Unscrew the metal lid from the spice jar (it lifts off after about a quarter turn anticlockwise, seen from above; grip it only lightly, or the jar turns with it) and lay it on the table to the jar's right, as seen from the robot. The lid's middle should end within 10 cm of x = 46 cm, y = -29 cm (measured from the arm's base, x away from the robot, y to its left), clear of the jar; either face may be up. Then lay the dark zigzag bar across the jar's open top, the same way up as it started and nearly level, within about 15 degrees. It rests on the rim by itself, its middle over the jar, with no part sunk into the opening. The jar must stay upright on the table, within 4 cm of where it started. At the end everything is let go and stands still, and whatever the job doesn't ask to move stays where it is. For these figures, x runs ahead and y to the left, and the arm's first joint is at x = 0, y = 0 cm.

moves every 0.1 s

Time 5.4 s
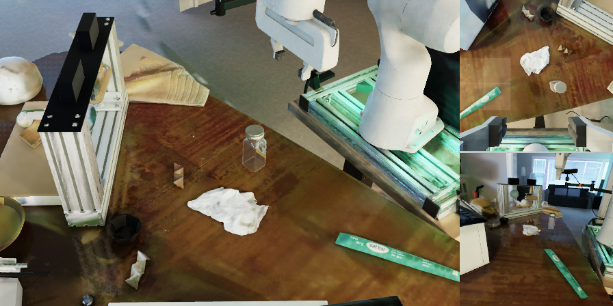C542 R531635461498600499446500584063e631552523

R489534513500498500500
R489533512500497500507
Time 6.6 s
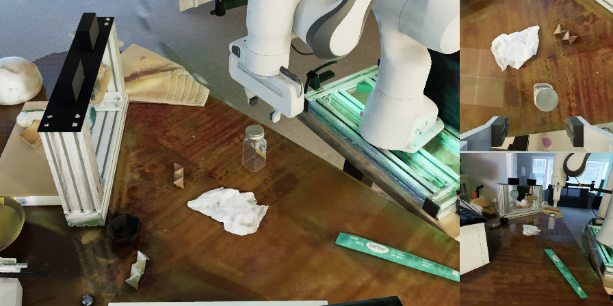C542 R520673476500600500438500578058e602545508

R495516506
R495512504
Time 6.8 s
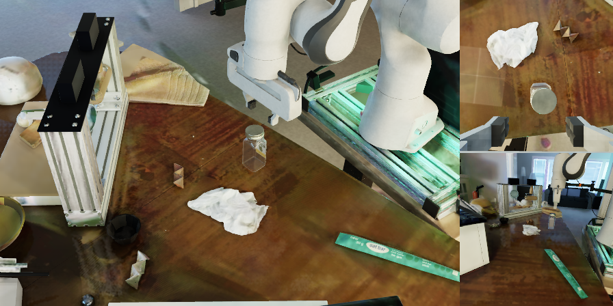C542 R520676477500600500437500578058e599545507

R496507502
R497506502
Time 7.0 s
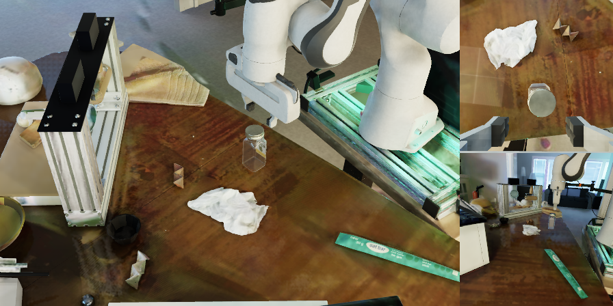C542 R519678478500600500437500578058e596545506

R497505502500499500500
R497508503
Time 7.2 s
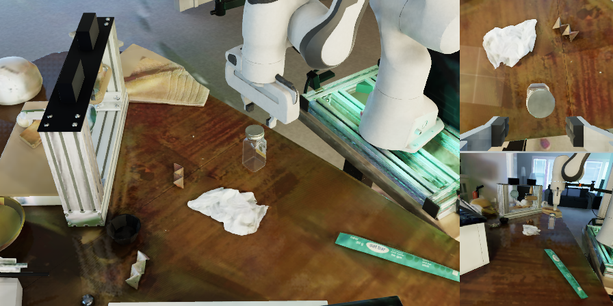C542 R519679479500600500436500577058e595545505

R497508503
R497507502
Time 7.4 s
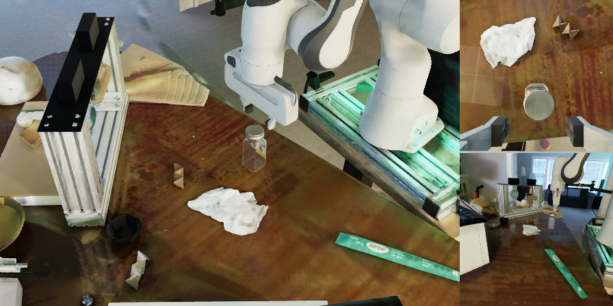C542 R518680479500600500436500577058e593545504

R497507502500499500500
R497505501
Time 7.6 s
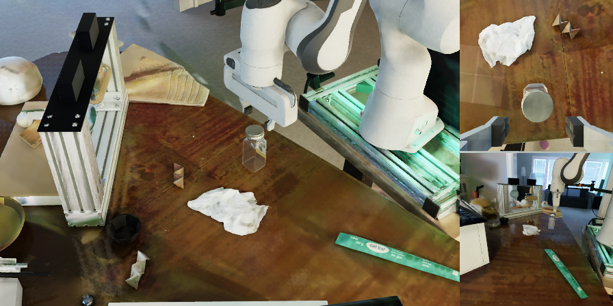C542 R518682480500600500436500577058e592545504

R498502501
hold
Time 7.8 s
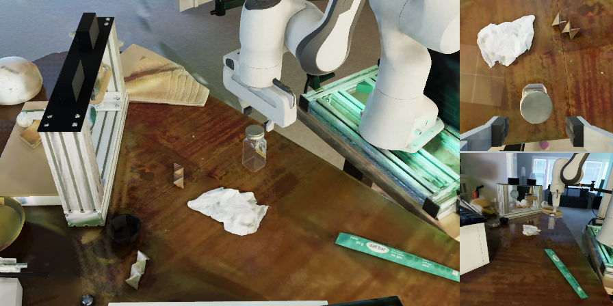C542 R518682480500600500436500577058e591545503

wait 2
R498505498
R497509496
